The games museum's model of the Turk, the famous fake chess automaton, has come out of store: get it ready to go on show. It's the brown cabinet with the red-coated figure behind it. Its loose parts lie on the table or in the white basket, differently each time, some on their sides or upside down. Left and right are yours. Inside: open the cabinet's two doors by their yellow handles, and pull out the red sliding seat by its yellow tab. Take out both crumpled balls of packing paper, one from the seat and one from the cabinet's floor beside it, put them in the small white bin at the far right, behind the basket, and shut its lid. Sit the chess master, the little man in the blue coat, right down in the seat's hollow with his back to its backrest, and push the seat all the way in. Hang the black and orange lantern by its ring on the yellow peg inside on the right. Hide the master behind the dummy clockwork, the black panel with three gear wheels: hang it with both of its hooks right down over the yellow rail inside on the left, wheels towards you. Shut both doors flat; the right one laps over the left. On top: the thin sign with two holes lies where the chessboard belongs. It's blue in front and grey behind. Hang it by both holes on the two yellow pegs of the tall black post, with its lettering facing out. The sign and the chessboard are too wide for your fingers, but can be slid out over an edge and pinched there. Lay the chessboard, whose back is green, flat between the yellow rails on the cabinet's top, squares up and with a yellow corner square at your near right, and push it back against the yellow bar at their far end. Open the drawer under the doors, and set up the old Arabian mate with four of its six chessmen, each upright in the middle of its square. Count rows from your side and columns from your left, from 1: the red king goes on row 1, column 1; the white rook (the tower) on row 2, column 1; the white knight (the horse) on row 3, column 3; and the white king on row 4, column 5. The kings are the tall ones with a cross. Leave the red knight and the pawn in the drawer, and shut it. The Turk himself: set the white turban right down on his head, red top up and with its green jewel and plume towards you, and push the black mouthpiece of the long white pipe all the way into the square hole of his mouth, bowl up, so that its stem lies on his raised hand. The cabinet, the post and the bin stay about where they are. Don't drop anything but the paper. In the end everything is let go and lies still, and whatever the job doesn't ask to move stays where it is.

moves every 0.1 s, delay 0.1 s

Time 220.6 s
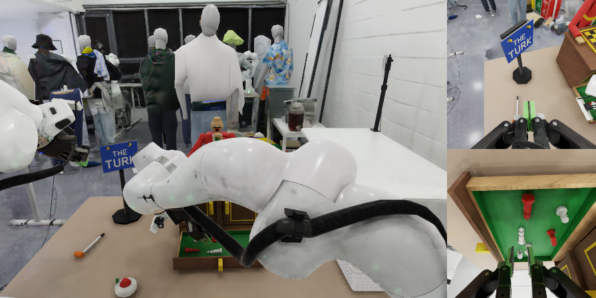C520 R487641436549587501497500600025e531557346 L401577439513569571598500481000e395540276

R498499501
R497499500
R498499500
hold
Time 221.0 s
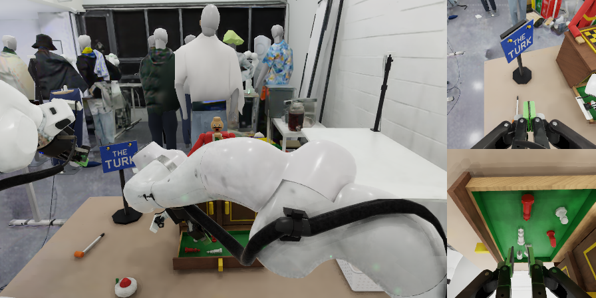C520 R487641436548588501496501600025e531557347 L401577439513569571598500481000e395540276

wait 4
R507513500
R515526500501501500500
R512522501
R506512500
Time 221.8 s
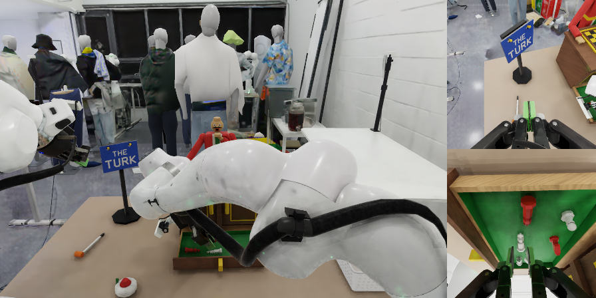C520 R491648436548588501497501600025e531557346 L401577439513569571598500481000e395540276

R503505499
R507510500
R506510501
R502504500
